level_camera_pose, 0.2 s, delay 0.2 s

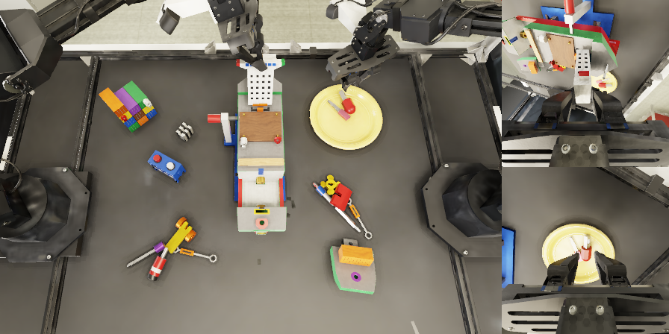R 229 613 411, -1 100 0, 91 1 41, 27. L 13 461 356, 35 89 -30, 0 32 95, 26. Camera 684, -1 95 32, 100 1 0
R557653353499600500591501541027 L503615339535589470500532595026

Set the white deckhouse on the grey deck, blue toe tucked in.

R557653353499600501591501541026 L503615338535591476501525597000
